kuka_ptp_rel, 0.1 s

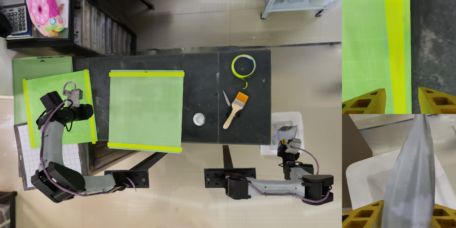R joints -94 186 81 23 -45 -75, 94 -546 -346, 70 -16 -70, -25 -97 -3, 30. L joints 27 105 70 -47 4 23, 325 380 50, 16 0 -99, 6 -100 1, 32. Camera 289 -211 1055, -1 20 -98, -6 -98 -20

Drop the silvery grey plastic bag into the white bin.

R: PTP_REL {A1 -0.01, A2 0.53, A3 0.60, A4 -0.09, A5 0.00, A6 -0.01}
R: GRIP(28.6)
L: GRIP(30.8)
